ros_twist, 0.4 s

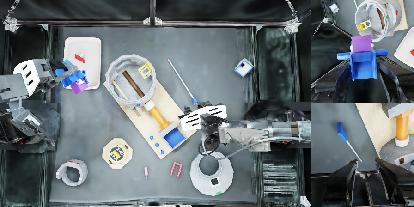R 69 -133 130, 36 21 -91, -27 96 11, 32. L 131 204 358, 28 -63 -72, -15 72 -68, 40. Camera 7 6 846, 10 -2 -99, 0 -100 2

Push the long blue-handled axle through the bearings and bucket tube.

right_twist: {linear: {x: 0.016, y: -0.076, z: -0.104}, angular: {x: -0.18, y: -0.03, z: 0.44}}
right_gripper: {position: 0.032}
left_twist: {linear: {x: 0.002, y: -0.001, z: 0.001}, angular: {x: 0.00, y: 0.00, z: 0.00}}
left_gripper: {position: 0.000}
